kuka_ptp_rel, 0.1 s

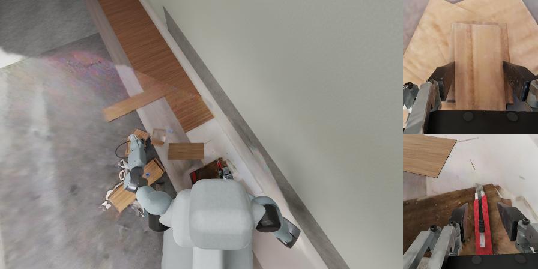R joints -86 56 -11 99 27 -8 23, 291 -115 85, 68 23 -70, 32 -95 1, 41. L joints 37 -54 -5 -32 -68 26 -17, 516 618 31, 38 32 -87, 64 -77 0, 62. Camera 67 48 1481, 34 0 -94, 1 -100 0

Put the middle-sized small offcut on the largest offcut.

R: GRIP(41.0)
L: GRIP(49.2)
